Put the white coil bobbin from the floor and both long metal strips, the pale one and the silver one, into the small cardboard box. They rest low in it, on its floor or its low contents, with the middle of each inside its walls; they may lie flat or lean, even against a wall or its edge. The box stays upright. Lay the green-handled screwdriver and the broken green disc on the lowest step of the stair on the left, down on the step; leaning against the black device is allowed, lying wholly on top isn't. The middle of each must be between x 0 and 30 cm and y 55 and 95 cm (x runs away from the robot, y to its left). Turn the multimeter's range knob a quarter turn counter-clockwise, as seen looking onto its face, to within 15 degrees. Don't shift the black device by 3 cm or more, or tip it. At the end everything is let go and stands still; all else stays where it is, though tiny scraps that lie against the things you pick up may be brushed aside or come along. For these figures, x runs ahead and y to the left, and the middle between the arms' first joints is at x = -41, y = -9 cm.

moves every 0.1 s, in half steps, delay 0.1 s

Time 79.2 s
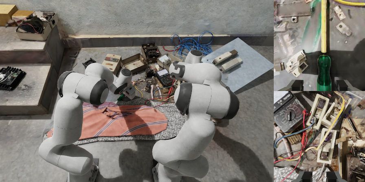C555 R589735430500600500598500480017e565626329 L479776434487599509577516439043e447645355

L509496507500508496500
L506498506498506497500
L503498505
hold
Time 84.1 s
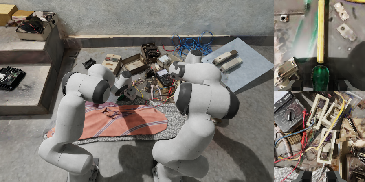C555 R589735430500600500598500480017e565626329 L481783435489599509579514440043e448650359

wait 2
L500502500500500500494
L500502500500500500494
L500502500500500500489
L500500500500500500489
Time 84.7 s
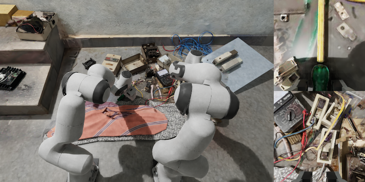C555 R589735430500600500598500480017e565626329 L481783435489599508579514440031e448650359

L500500500500500500489
L500500500500500500489
L501500502500500500494
L501500502500500500494
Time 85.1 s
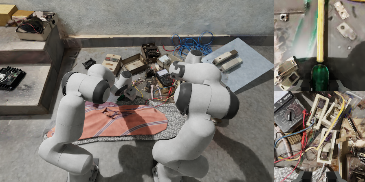C555 R589735430500600500598500480017e565626329 L481783435489599508579514440023e448650359

L500468500500496500494
L498436501500494500504
L482394497498486501500
L466364490497480502500
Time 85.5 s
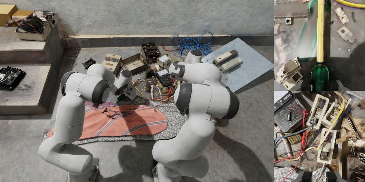C555 R589735430500600500598500480017e565626329 L481779436489599510580514441023e447648357

L434358479496476500500
L410366470496474500500
L399402463493476500500
L399434460493480500500
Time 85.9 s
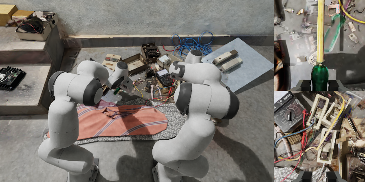C555 R589735430500600500598500480017e565626329 L473762437488599510585516449023e442639349

L405456461492482498500
L435476469492488498500
L436482471492492498500
L431484474493492497500
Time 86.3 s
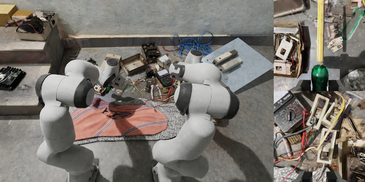C555 R589735430500600500598500480017e565626329 L457753434486599509590517459023e435631341

L420484475493492497500
L435486481493494497500
L432484480495494496500
L430484481495494496500
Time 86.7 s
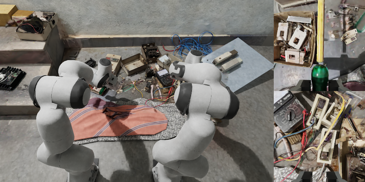C555 R589735430500600500598500480017e565626329 L445752432485599507592517464023e431629339

L421484480495492496500
L437486484497496495500
L434486483497494495500
L431486483497494495500
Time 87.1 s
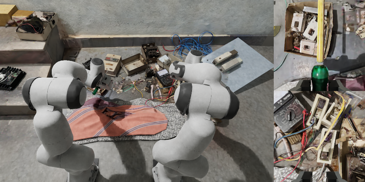C555 R589735430500600500598500480017e565626329 L434750430484599505594517469023e428628336

L423486483497492495500
L438488486499496494500
L434488486499496494500
L432488487499494494500
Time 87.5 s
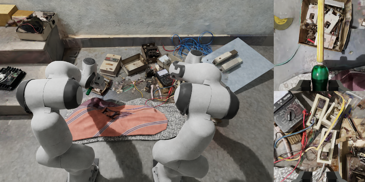C555 R589735430500600500598500480017e565626329 L422749428484599504595517474023e425626334

L422486486499492494500
L440488489499496494500
L436488489500496496500
L433488489500494496500
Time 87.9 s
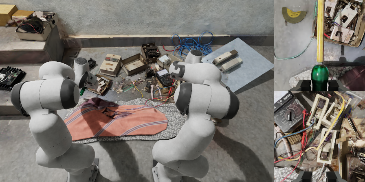C555 R589735430500600500598500480017e565626329 L410748426483599503596517479023e423626332

L423488488500492496500
L438490490499496494500
L435488488499496494500
L433488489500494493500
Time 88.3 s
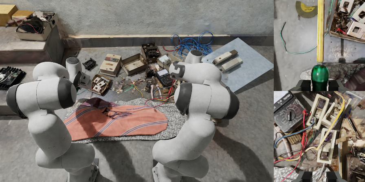C555 R589735430500600500598500480017e565626329 L399746425483598502597517484023e420625331

L421486489499492494500
L439488492499494494500
L435488492500496496500
L432486496500494496500
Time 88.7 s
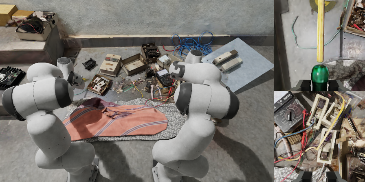C555 R589735430500600500598500480017e565626329 L389745423483599502598517488023e418625330

L421486496500494496500
L436486501499496494500
L431486501499494494500
L427488502499494494500
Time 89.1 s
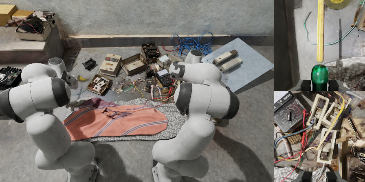C555 R589735430500600500598500480017e565626329 L376744420483598502598517494023e416625329

L417488501497492495500
L434492502497496495500
L430494504497494495500
L426496505496494493500
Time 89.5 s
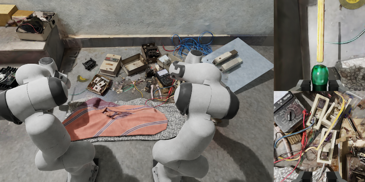C555 R589735430500600500598500480017e565626329 L365741418482598502598518499023e413625329

L414496504494492494500
L430498507494496494500
L427498506494496494500
L425498507494494494500
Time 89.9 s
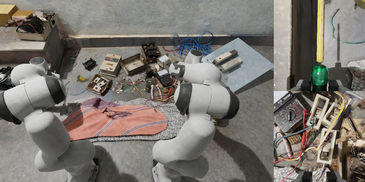C555 R589735430500600500598500480017e565626329 L354740417482598501598518504023e411626330

L414496507496492493500
L431498509496496493500
L426500509496496493500
L423500508496496493500
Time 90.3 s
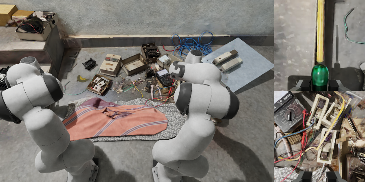C555 R589735430500600500598500480017e565626329 L343739415482598501598518509023e408627332

L412500508496496493500
L429502510496498493500
L426506509496496493500
L429510510496496493500
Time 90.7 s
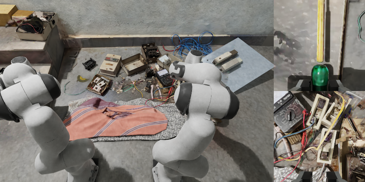C555 R589735430500600500598500480017e565626329 L332738414482598500598518513023e405629334

L430512511496496493500
L441510514496498493500
L451516515497498495500
L461520516499498494500
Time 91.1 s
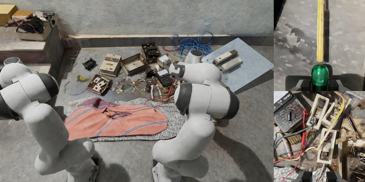C555 R589735430500600500598500480017e565626329 L322738412482598498597518517023e401632337

L470522516498498492500
L472520516498498492500
L477516516499500494500
L484518516499502494500
